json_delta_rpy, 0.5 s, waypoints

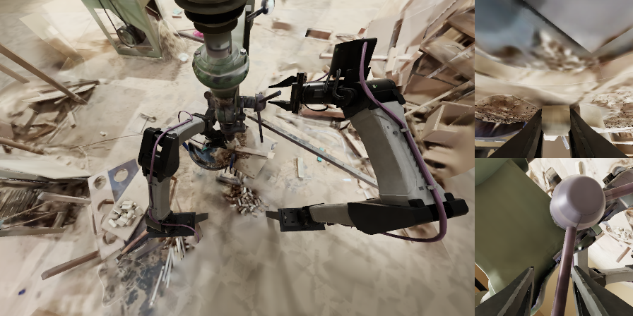R 381 -125 393, 39 84 -38, -67 -3 -74, 36. L 395 54 15, -10 -48 -87, 98 -19 -1, 22. Camera 50 1 713, 35 -2 -94, -4 -100 0

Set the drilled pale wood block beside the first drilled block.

{"right": {"position": {"x": -28.5, "y": 23.7, "z": 24.8}, "rotation": {"roll": 4.7, "pitch": -2.3, "yaw": 8.1}}, "left": {"position": {"x": 6.6, "y": 59.0, "z": 42.8}, "rotation": {"roll": 0.2, "pitch": 0.6, "yaw": 0.6}, "grip": 0.00}}
